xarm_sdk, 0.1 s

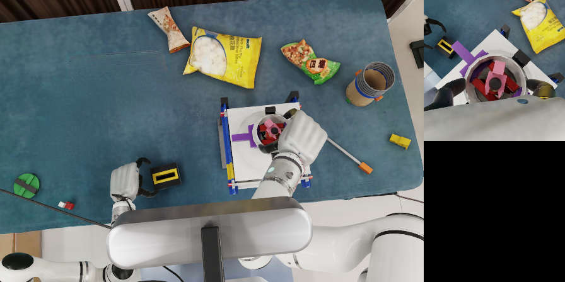R 379 -164 350, 35 36 -86, 70 -72 -2, 82, tips -2 82 136, -11 153 147, -18 69 92, -34 75 80, -50 77 69. L 353 154 56, 11 -63 -77, 98 17 -1, 82, tips 2 80 135, 15 151 146, 21 69 88, 37 74 78, 53 78 69. Camera 199 -6 1119, 22 -3 -97, -11 -99 0
right.set_servo_cartesian([379.0, -164.0, 349.5, -178.8, -30.3, 43.6])
right.set_gripper_position(661)
right.move_thumb(-1.6, 82.0, 135.6)
right.move_index(-11.0, 153.3, 146.8)
right.move_middle(-17.9, 69.4, 92.4)
right.move_ring(-34.4, 74.8, 80.5)
right.move_little(-50.5, 76.9, 68.9)
left.set_servo_cartesian([352.6, 154.0, 56.4, -179.5, 39.9, 100.3])
left.set_gripper_position(668)
left.move_thumb(1.8, 80.2, 134.9)
left.move_index(15.3, 151.4, 146.3)
left.move_middle(20.5, 68.8, 87.7)
left.move_ring(37.1, 73.9, 77.9)
left.move_little(53.2, 77.6, 69.1)

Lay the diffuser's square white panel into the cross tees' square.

right.set_servo_cartesian([379.9, -165.0, 336.5, -178.9, -30.2, 43.6])
right.set_gripper_position(284)
right.move_thumb(-1.6, 81.8, 135.7)
right.move_index(-11.1, 153.0, 146.8)
left.set_servo_cartesian([352.9, 153.9, 56.7, -179.7, 39.8, 100.2])
left.set_gripper_position(719)
left.move_thumb(1.7, 80.6, 134.7)
left.move_index(15.3, 150.9, 146.4)
left.move_middle(20.5, 68.8, 87.6)
